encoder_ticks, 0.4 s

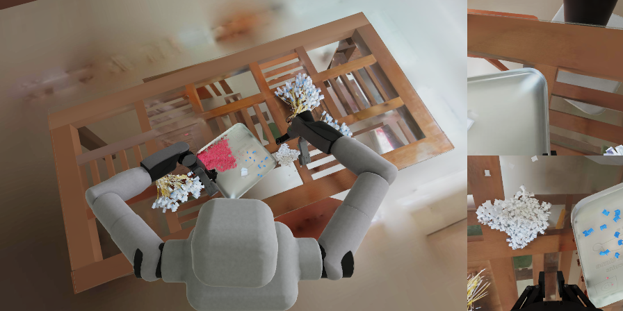R joints 81 39 -112 -69 -69 -52 5, 494 -197 113, 10 23 -97, -35 92 18, 15. L joints -58 45 95 -87 8 -18 -55, 317 114 56, -19 -36 -91, -58 79 -19, 3. Camera 30 14 1274, 32 1 -95, 0 -100 -1
2975,2492,771,1264,1268,1455,2108,15,1389,2564,3134,1057,2144,1838,1426,3

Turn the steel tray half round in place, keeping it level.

2997,2489,731,1270,1278,1467,2086,16,1453,2610,3119,907,2109,2104,1501,0
